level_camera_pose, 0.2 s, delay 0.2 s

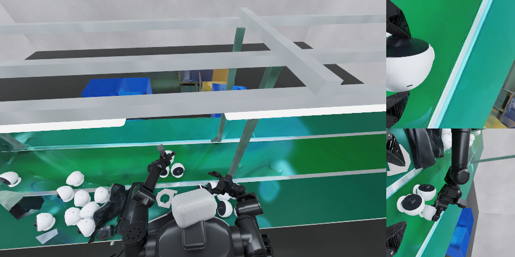R 63 997 429, -80 34 49, 52 0 85, 92. L -240 1239 773, -5 71 70, 91 -25 32, 87. Camera 1319, -1 75 66, 100 1 0
R516749357420534549552500585092 L440810443495571570591475532087

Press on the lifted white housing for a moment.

L440810443495571570591475532092
